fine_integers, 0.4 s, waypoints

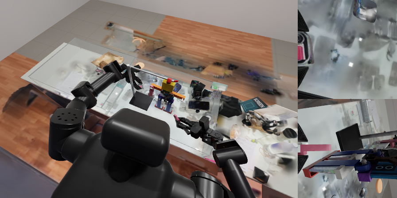R 370 -122 107, 30 83 -47, 93 -37 -7, 20. L 583 265 15, 20 -51 -84, -93 -37 0, 53. Camera 22 -66 894, 46 21 -86, 41 -91 0
36965,-12154,10684,-18955,-12251,-10785,2002,58310,26530,1467,22688,-15385,6708,5271

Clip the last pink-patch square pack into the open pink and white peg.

36874,-11947,10752,-18954,-12265,-10776,0,58278,26618,1521,22746,-15318,6741,4488
